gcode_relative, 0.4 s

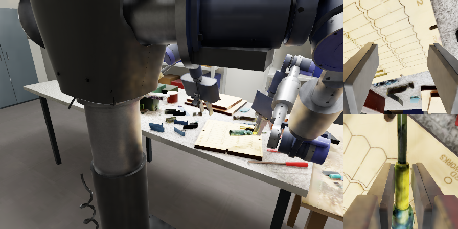R 499 -268 72, -10 17 -98, -65 -76 -6, 12. L 387 -68 162, 42 -8 -91, 21 98 0, 38. Camera -393 -412 503, 76 51 -39, 56 -83 1

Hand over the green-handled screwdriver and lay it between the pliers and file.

T1 G91 G1 X-7.7 Y-167.2 Z-2.7 A-5.7 B-3.9 C-19.9 S0.0
T2 G91 G1 X0.0 Y0.0 Z0.0 A0.0 B0.0 C0.0 S36.3
